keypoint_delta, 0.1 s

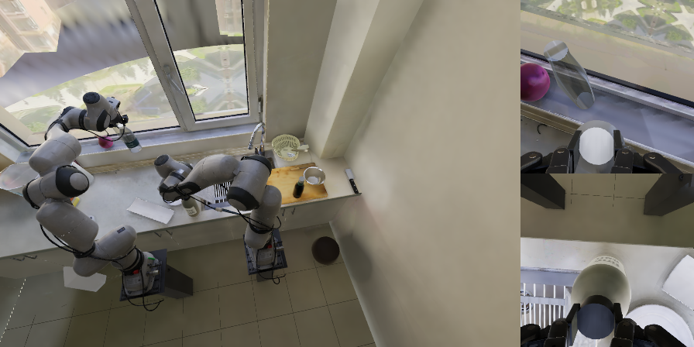R -434 1090 584, 2 100 0, -97 2 -24, 37. L -872 920 997, -24 88 42, 87 0 49, 35. Camera 1322, 0 82 57, 100 0 0

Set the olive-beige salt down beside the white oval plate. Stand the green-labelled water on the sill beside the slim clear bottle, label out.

R470493503459501492532499508 L503468536467493494529493529
